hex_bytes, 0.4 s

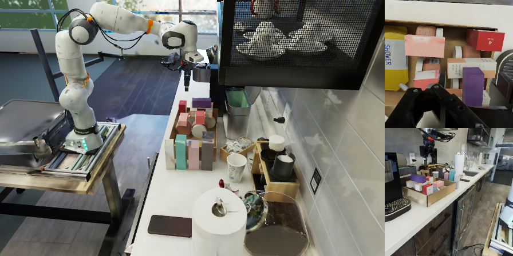R -30 591 1293, -5 100 4, 4 -4 100, 70. Camera 862, 0 55 83, 100 0 0

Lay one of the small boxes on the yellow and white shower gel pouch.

68C88186D81D7C67D0330
